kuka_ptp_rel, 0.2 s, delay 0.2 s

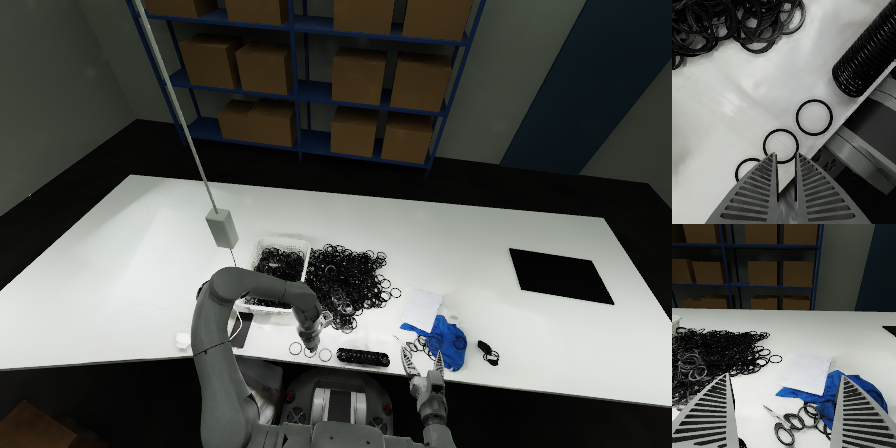R joints -143 4 8 -165 4 -24 6, 355 -262 228, 93 -1 -37, -1 -100 1, 119. L joints -43 31 140 -112 -127 45 23, 383 145 63, 1 1 -100, -75 -66 -1, 20. Camera -51 35 1280, 68 5 -73, 10 -99 3

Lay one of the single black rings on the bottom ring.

L: PTP_REL {A1 1.27, A2 -0.36, A3 0.10, A4 0.00, A5 0.80, A6 -1.03, A7 0.28}
L: GRIP(20.9)
